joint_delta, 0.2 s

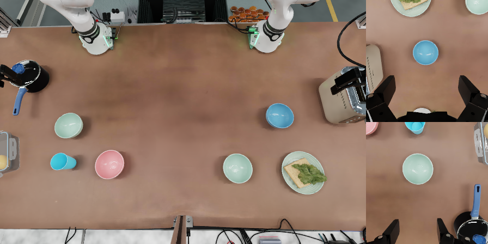R joints -6 -7 -4 -111 -1 98 -13, 488 -603 375, -9 0 -100, 8 -100 -1, 60. L joints -1 5 -4 -85 1 89 -7, 573 498 460, -2 1 -100, 3 -100 -1, 89. Camera 827 26 940, -32 -1 -95, 0 100 -1

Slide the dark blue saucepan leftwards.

R484459480425482553460499
